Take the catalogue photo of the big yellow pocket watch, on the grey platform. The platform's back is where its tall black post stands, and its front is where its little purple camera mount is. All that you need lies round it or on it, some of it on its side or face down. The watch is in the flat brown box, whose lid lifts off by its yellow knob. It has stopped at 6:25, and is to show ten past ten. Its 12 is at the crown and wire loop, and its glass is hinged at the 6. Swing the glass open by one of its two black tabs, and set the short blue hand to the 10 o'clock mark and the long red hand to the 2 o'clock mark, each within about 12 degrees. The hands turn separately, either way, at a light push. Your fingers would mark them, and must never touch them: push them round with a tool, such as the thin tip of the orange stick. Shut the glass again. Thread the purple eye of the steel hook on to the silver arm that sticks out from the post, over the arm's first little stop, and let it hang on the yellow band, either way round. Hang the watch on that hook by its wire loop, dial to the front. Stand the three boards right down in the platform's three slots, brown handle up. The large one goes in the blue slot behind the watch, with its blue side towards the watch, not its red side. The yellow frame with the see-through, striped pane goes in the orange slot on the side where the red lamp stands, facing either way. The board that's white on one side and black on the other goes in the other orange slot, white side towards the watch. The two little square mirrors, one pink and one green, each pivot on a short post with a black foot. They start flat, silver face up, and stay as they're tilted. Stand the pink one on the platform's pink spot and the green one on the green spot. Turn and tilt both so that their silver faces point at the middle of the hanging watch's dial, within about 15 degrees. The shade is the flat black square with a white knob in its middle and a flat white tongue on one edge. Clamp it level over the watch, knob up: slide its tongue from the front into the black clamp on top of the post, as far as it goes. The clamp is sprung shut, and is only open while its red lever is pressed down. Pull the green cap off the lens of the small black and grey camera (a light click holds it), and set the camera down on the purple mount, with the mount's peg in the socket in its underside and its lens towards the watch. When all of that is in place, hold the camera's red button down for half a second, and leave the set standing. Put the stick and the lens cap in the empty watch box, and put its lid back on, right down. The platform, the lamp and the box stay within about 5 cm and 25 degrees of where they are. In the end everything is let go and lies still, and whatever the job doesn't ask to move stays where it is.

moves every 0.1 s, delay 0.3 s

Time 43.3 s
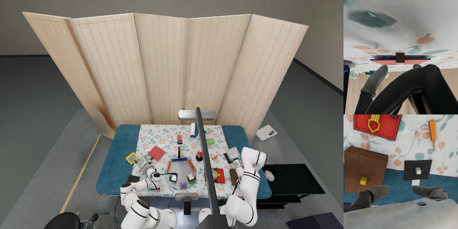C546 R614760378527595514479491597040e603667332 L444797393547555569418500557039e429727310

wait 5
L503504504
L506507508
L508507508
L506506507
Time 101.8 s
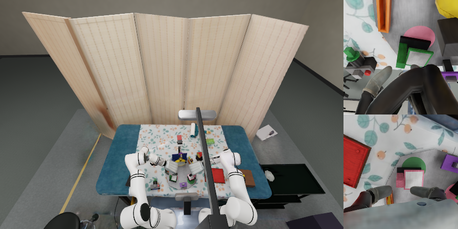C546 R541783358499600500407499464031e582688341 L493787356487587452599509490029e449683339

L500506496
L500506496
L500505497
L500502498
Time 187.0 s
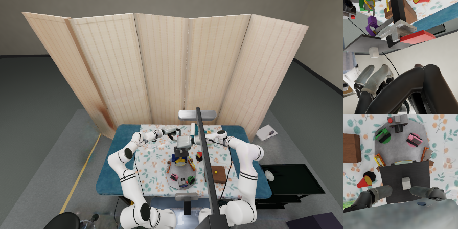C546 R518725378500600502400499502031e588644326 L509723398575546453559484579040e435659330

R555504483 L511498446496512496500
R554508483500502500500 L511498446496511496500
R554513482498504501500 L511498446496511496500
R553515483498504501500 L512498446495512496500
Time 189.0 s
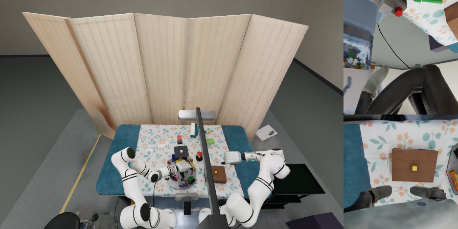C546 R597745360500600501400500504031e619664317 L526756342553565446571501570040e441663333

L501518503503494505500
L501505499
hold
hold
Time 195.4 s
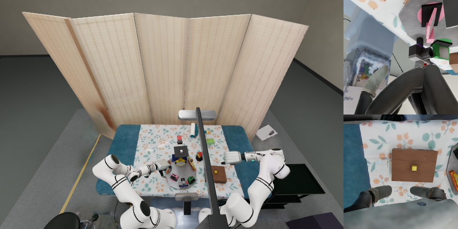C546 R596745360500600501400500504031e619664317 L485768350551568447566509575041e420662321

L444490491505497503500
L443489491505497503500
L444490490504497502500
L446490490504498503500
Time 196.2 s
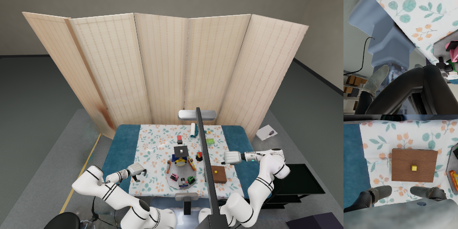C546 R596745360500600501400500504031e619664317 L440761341549576457560506580041e410655304

L495496500
L499498501
L501498501
L501498501
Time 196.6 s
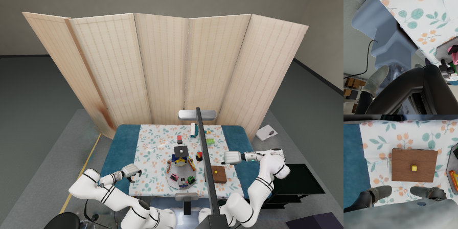C546 R596745360500600501400500504031e619664317 L433760339549577459559505580041e408655301

L501498501
L501498501
hold
hold
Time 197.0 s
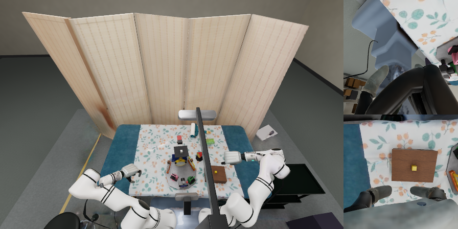C546 R596745360500600501400500504031e619664317 L433760339549577459559505580041e408655301

hold
hold
hold
hold
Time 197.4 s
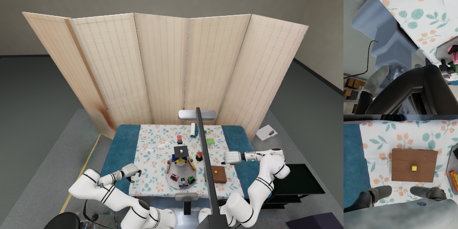C546 R596745360500600501400500504031e619664317 L433760339548577459560505580041e408655301

hold
hold
hold
hold
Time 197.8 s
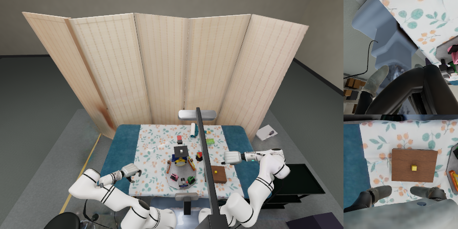C546 R596745360500600501400500504031e619664317 L433760339548577459560505580041e408655301

done
